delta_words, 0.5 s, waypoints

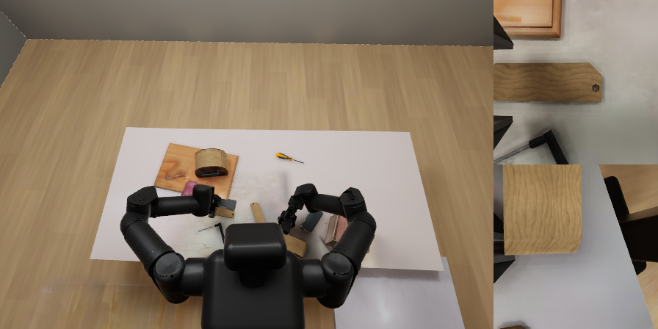R 161 1356 210, -21 87 -45, -91 0 42, 14. L -197 1320 322, 0 100 0, -18 0 -98, 68. Camera 1375, -2 92 40, 100 2 0

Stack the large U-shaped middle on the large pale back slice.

R left 16 up 86 away 1 tipaway 17 ccw 22 tipleft 15 close 14 L right 0 tipaway 0 open 1
